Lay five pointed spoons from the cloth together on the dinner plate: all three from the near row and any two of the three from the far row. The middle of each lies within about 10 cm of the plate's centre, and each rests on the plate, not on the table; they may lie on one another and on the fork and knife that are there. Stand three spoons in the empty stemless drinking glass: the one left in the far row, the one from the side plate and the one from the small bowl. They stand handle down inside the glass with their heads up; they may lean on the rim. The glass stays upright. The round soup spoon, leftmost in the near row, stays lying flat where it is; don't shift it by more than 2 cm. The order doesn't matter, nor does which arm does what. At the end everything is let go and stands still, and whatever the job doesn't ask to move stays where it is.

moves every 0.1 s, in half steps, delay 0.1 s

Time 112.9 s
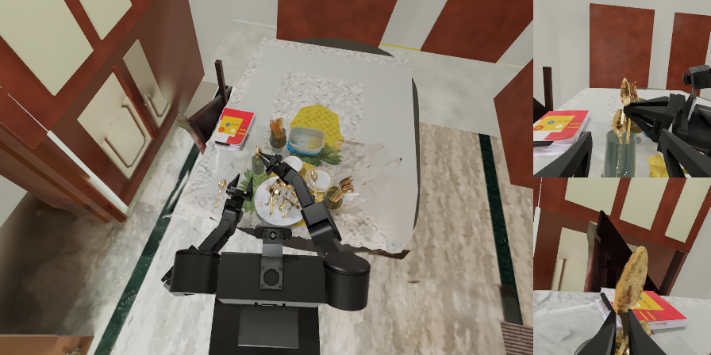C561 R493770431422486561562470573009e568765335 L480762398529477593594492468056e414775298

R492530494e504496505
R492526494e504496505
R493530492
R503528497
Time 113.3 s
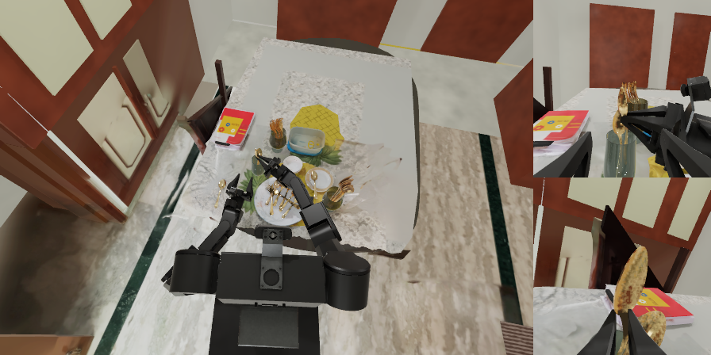C561 R491772430421486560561470573009e568765335 L480762398529477593594492468056e414775298

R500530497
R497526497
R497522497
R497518497
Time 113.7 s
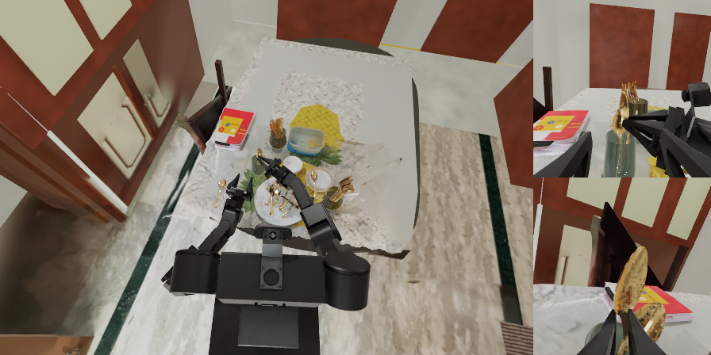C561 R492774430422486561562471573009e568765335 L480762398529477593594492468056e414775298

R495516497
R496516498
R495516497
R496510498
R496504498
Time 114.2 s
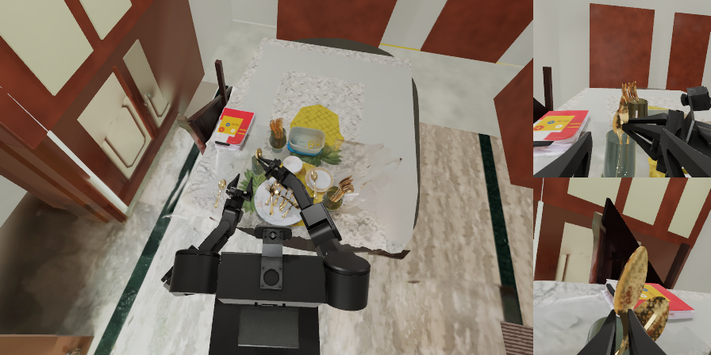C561 R492776430421487560561470573009e568765335 L480762398529477593594492468056e414775298

hold
hold
hold
R500498500500500500532
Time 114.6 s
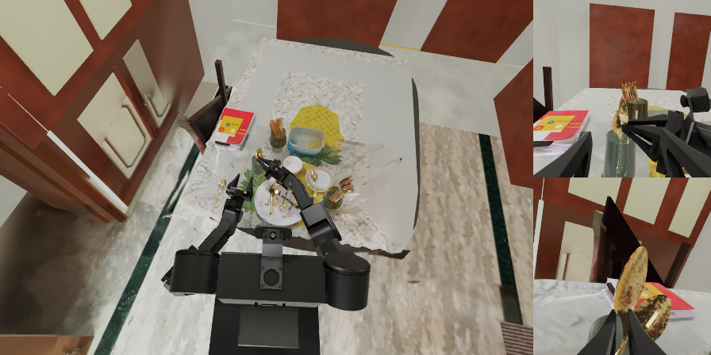C561 R492777430421488560561470573009e568765335 L480762398529477593594492468056e414775298

R502498499500500500532
R503496497500500500526
R502496496500500500507
R518490487
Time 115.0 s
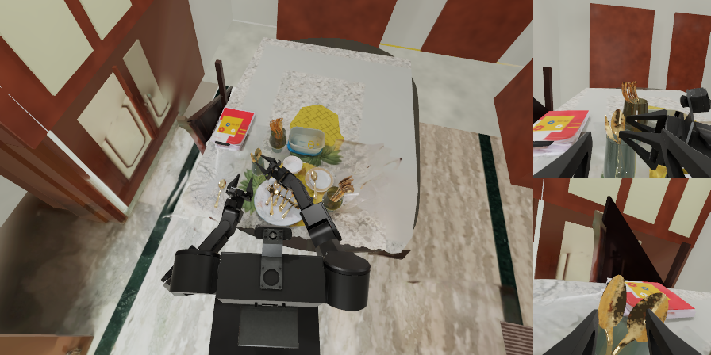C561 R492777430421488560561470573039e569766334 L480762398529477593594492468056e414775298

R533482477
R544476475494504500500
R548474479489506496500
R536474490481508493500
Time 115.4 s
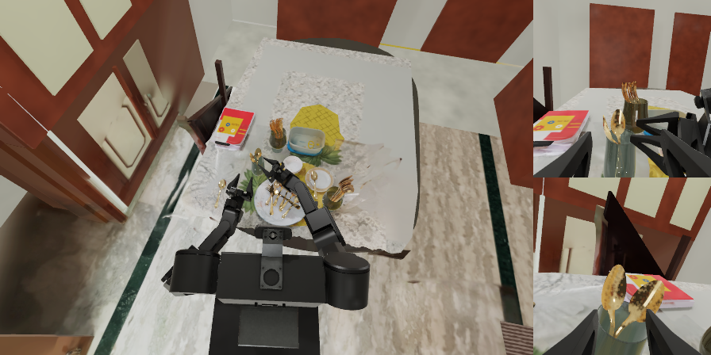C561 R497777425422495562561473575039e572768330 L480762398529477593594492468056e414775298

R528480499474510491500
R522482504472512492500
R521486506471512491500
R522490507468512491495
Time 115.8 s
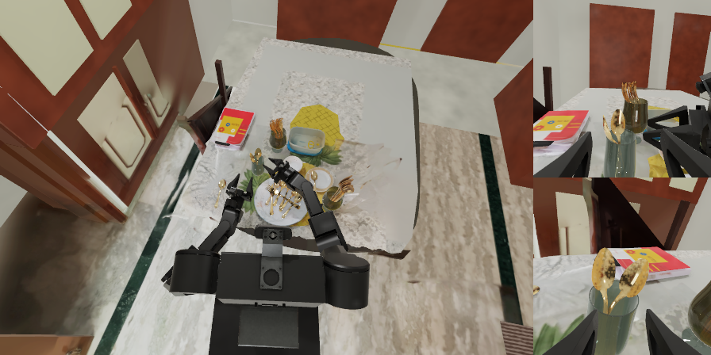C561 R503778426428518567565485574039e574770326 L480762398529477593594492468056e414775298

R519488510469514492495
R516486513472514492494
R515484514471514491500
R522488516470514489495
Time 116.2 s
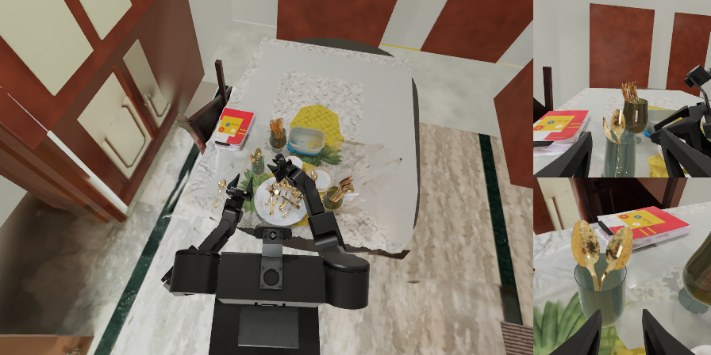C561 R508783426438543565571497570032e572770327 L480762398529477593594492468056e414775298

R523478520474514491500
R525476523474516491500
R527484522472518490500
R528488520472518490500
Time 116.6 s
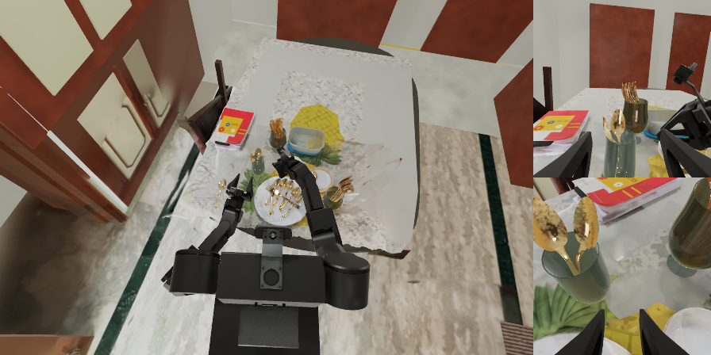C561 R514783429451563560580504560028e569768331 L480762398529477593594492468056e414775298

R528492520470516489500
R534498518470518489500
R537504515468518488500
R540506510468518485500e503470534
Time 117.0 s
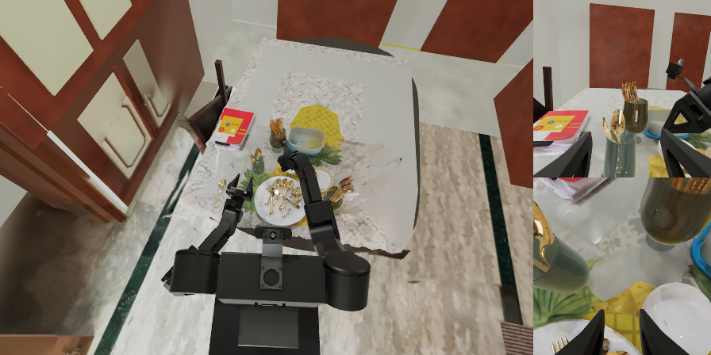C561 R521784432465579550587507549028e567764337 L480762398529477593594492468056e414775298

R543506510470518484500e507466536
R548506503471516482500
R554512498469518482500
R560514493469518479500
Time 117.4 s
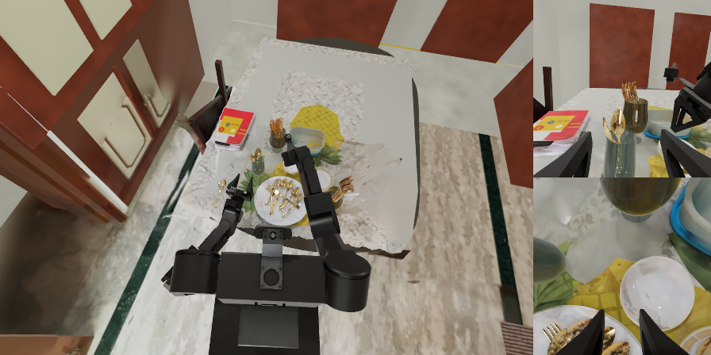C561 R530786432481591535594506535028e567759343 L480762398529477593594492468056e414775298

R560510490469518479500
R563508485469518479500e525466526
R567510479469518479500e586416547
R574510473469516477500
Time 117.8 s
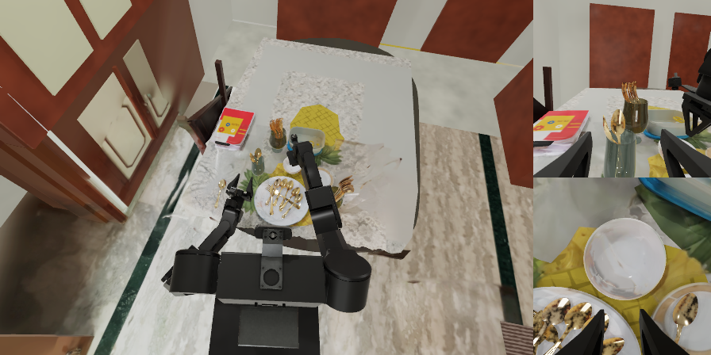C561 R536789428490598515597507522028e572749349 L480762398529477593594492468056e414775298

R607508471470514460500
R601506460469514464500e566360552
R584506462471512470500
R561502476483506478500
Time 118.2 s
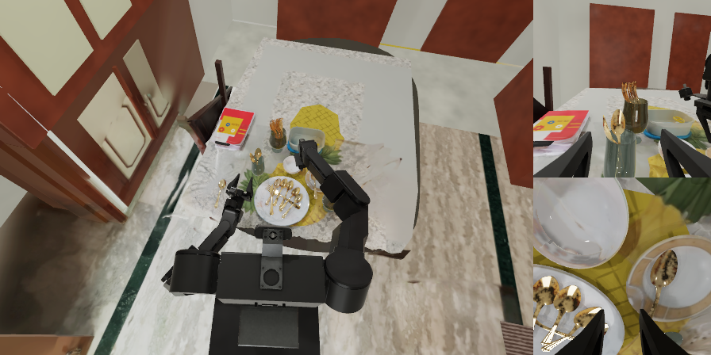C561 R553791421512599494599489513028e586728358 L480762398529477593594492468056e414775298

R540502476485508486500
R535502473484506490500e505452515
R537494481487504488500
R527488495495504491500
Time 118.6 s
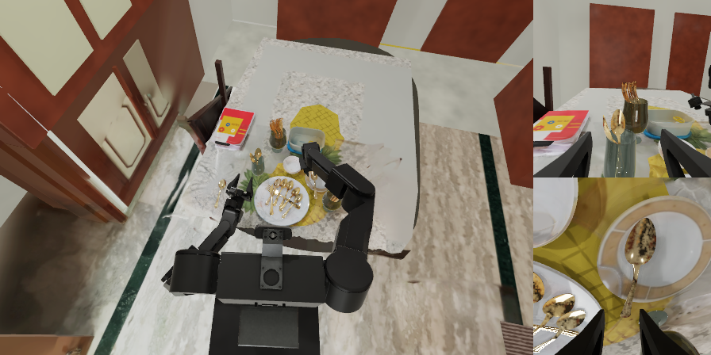C561 R558793416517597484598485511028e587720361 L480762398529477593594492468056e414775298

R514502498
R506512495e495482507
R508516493e492478509
R515508503500500494500
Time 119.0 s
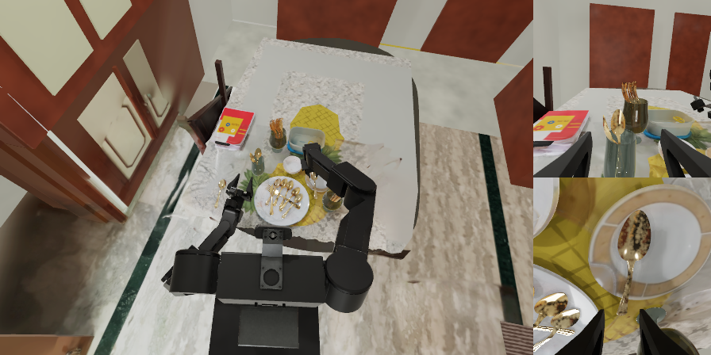C561 R559795414518597481598484510028e586717362 L480762398529477593594492468056e414775298

R508504506
R503510503
R503512500e488484508
R500506500e491482508
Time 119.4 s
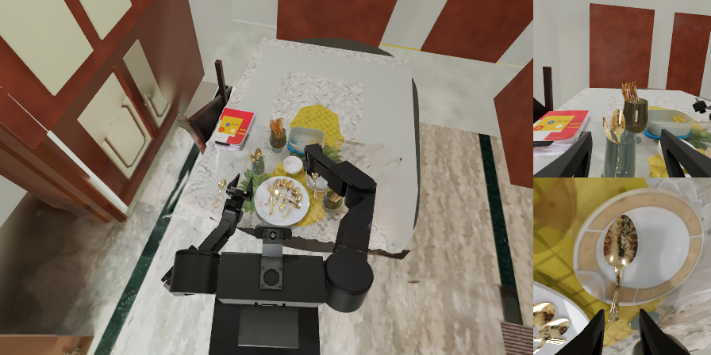C561 R561797415518597482598483508028e586716362 L480762398529477593594492468056e414775298

R505496503500496494500
R495488510
R492490507
R492492507
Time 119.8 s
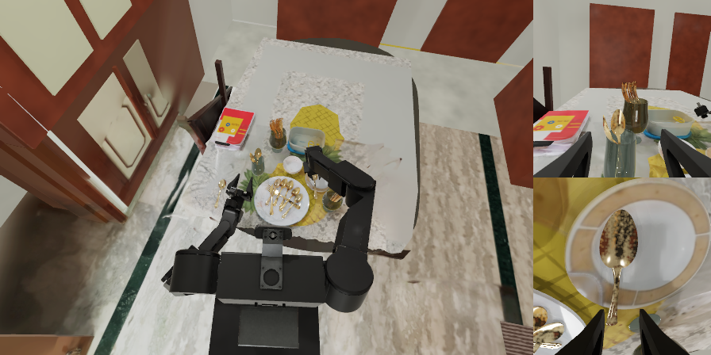C561 R563798414520596481598482508028e585715363 L480762398529477593594492468056e414775298

R492492507
R494494505
R497496503
hold
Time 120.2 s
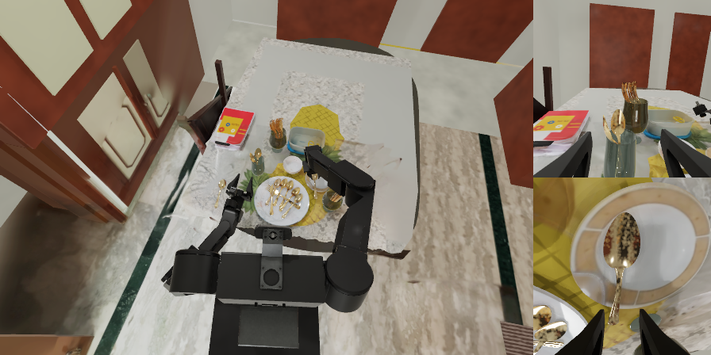C561 R562798415520596481598482509028e584714363 L480762398529477593594492468056e414775298

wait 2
R501520502503500500500
R505536503504502499500
R504544499
R503546492499502498500
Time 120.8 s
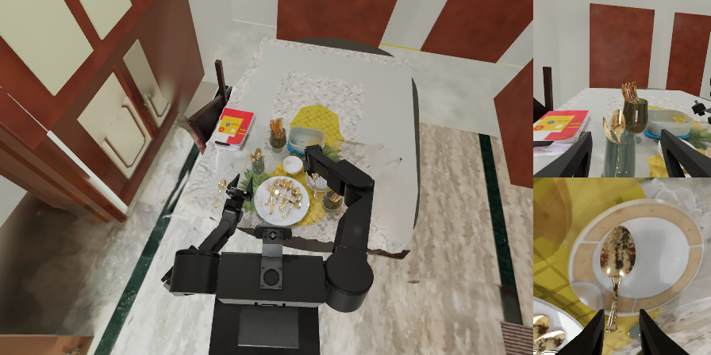C561 R563800417520597485598481508028e583715363 L480762398529477593594492468056e414775298

R502540490e483512502
R502524493e487500503
R506520495500498497500
R503518497
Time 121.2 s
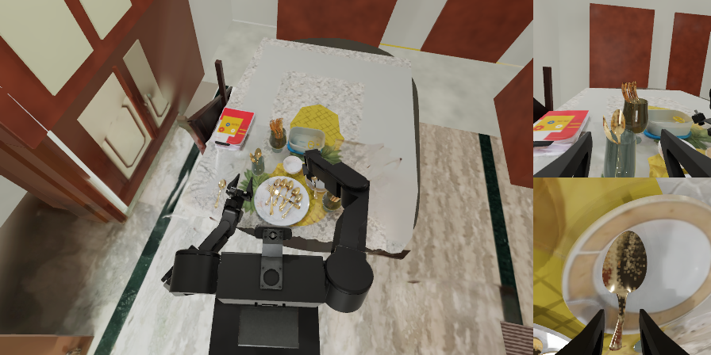C561 R563805416520597484598481508028e581718364 L480762398529477593594492468056e414775298

R502522493502500499500
R499520493
R499520490
R501526489e486504502
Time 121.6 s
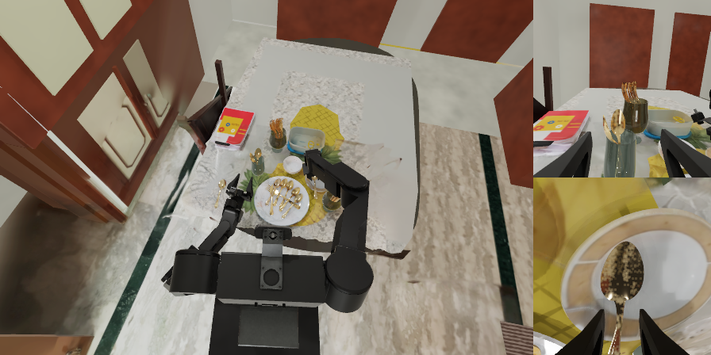C561 R563806417520597487598481507028e580718364 L480762398529477593594492468056e414775298

R502524487e487502503
R506514492
R500510494
R500508494
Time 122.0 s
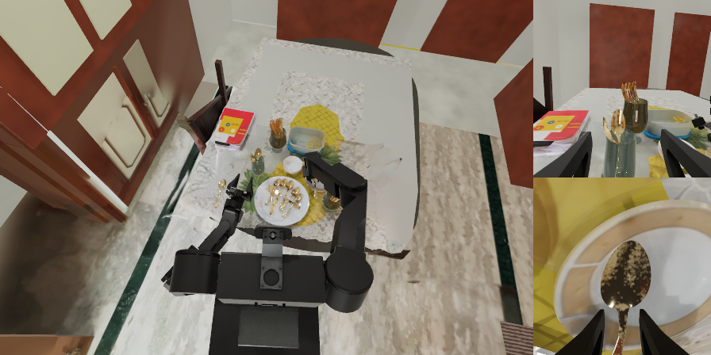C561 R563809416521597486598480507028e579718364 L480762398529477593594492468056e414775298

R500508494
R499508493
R499506496
R497504497
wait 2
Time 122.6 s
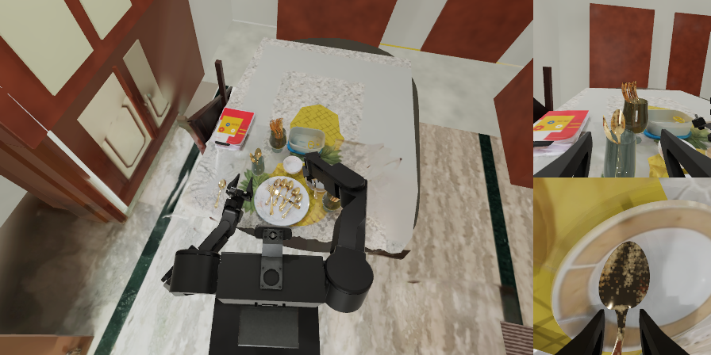C561 R563809416521597486598480508028e579718364 L480762398529477593594492468056e414775298

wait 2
R502504499
R502506496
R502506496500502500472
R502504496499500498472
R500506494499500498485
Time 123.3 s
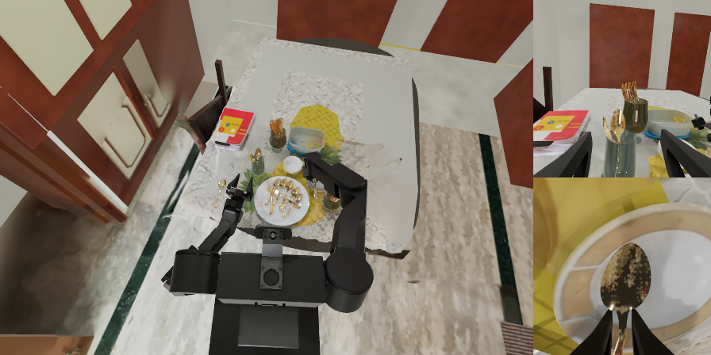C561 R563809416521597486598480507009e578718364 L480762398529477593594492468056e414775298

R502504496499500498492
R499504496498500501492
R500504497500500500492
R500504497
R499504496
R500490494
R502476496
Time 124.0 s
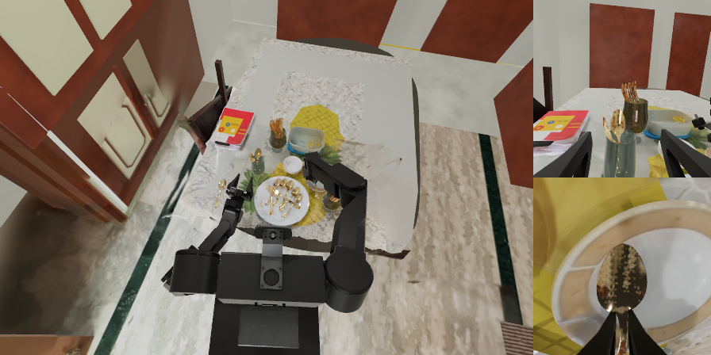C561 R563809416521597486598480506009e579717364 L480762398529477593594492468056e414775298

R497454500
R504436505
R505426515
R503430513e517442507
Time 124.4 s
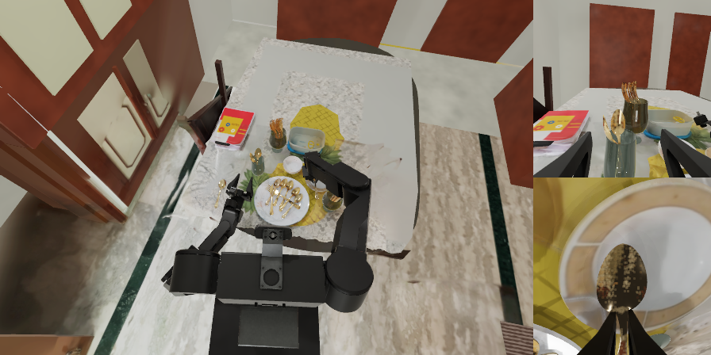C561 R562804414521597485598480507009e581715364 L480762398529477593594492468056e414775298

R502458506e507462505
R507476505
R508488506
R508490503
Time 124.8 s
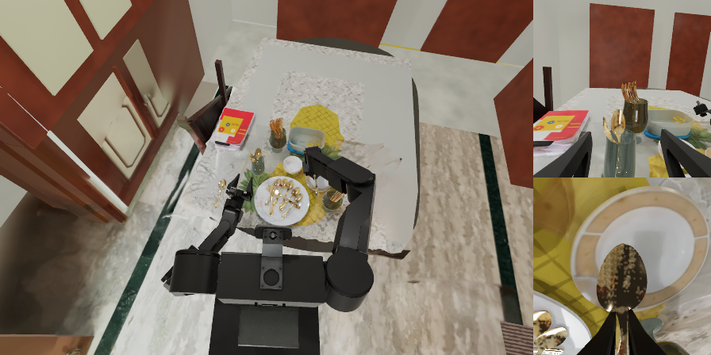C561 R562798415520597485598481507009e583709365 L480762398529477593594492468056e414775298

R510490505
R510488505
R507490505
R502490506
R500494503
hold
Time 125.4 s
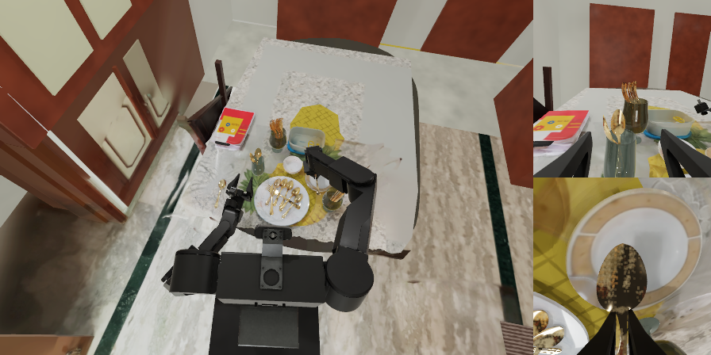C561 R563797415521597486598480507009e583709365 L480762398529477593594492468056e414775298

hold
hold
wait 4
R478490508505494503492
R458482515512486508492
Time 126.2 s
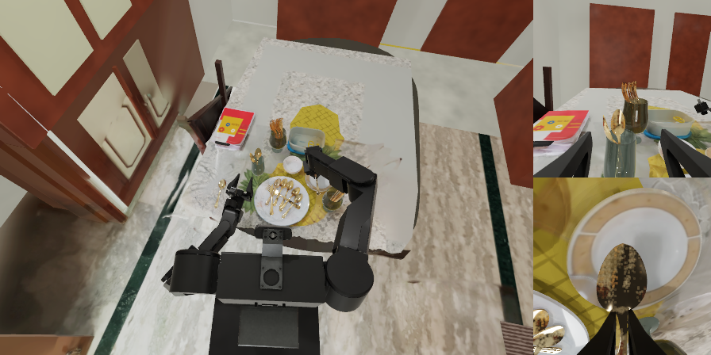C561 R562797415521597487598480508009e583708365 L480762398529477593594492468056e414775298

R435470522517480514492
R425466520519480516492
R436468518516484515492
R435466517516482515492
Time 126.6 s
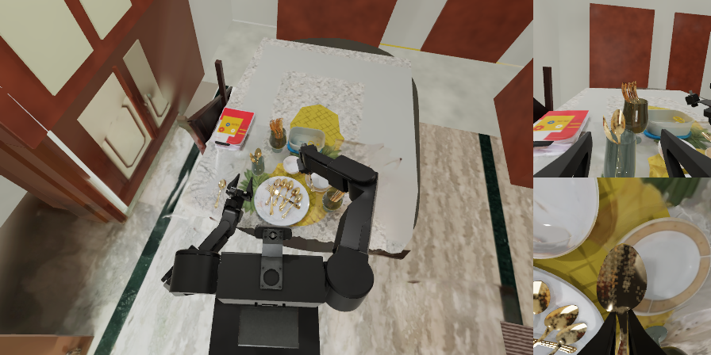C561 R551792419514599500597486518009e584706365 L480762398529477593594492468056e414775298

R433462521519482516492
R435462517516482515492
R425454520519480518492
R413448525522476523492
